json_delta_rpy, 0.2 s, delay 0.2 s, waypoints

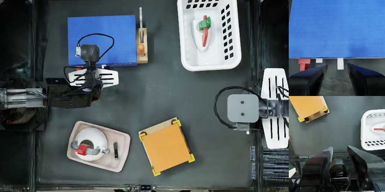R -4 -226 338, 0 25 -97, 100 1 0, 30. L 127 160 87, 50 1 -86, 2 -100 0, 35. Camera 0 -2 857, 4 1 -100, 0 -100 -1

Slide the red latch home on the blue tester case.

{"right": {"position": {"x": -0.4, "y": -0.2, "z": -0.3}, "rotation": {"roll": -0.1, "pitch": 0.0, "yaw": 0.0}}, "left": {"position": {"x": -0.1, "y": 30.0, "z": 8.4}, "rotation": {"roll": -0.6, "pitch": 0.3, "yaw": -0.3}, "grip": 0.56}}
